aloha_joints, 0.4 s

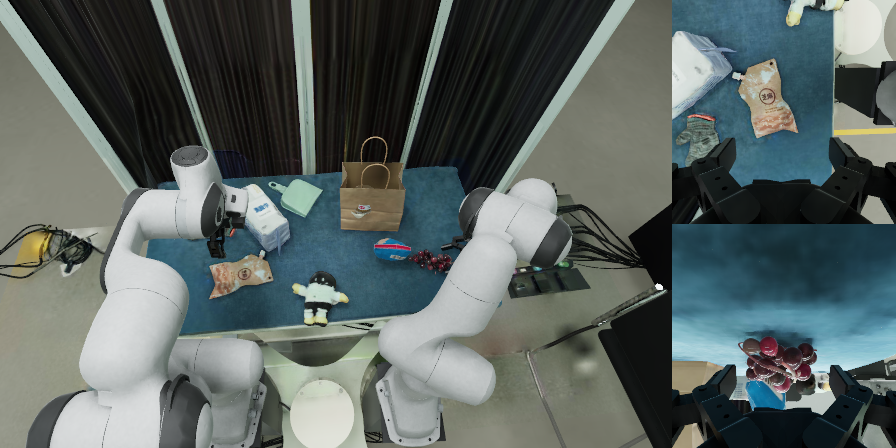R joints -30 39 -15 -116 47 96 -31, 388 -422 34, 1 86 -51, -100 1 0, 85. L joints 0 -41 0 -154 1 112 45, 324 250 309, -1 2 -100, -100 1 2, 85. Camera -191 -11 1220, 52 -3 -85, -3 -100 2
[-0.005, -0.715, -0.002, -2.686, 0.015, 1.954, 0.779, 1.00, -0.525, 0.682, -0.258, -2.020, 0.817, 1.674, -0.541, 1.00]

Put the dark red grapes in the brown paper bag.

[-0.005, -0.715, -0.002, -2.686, 0.015, 1.954, 0.779, 1.00, -0.523, 0.732, -0.247, -1.986, 0.830, 1.686, -0.549, 1.00]
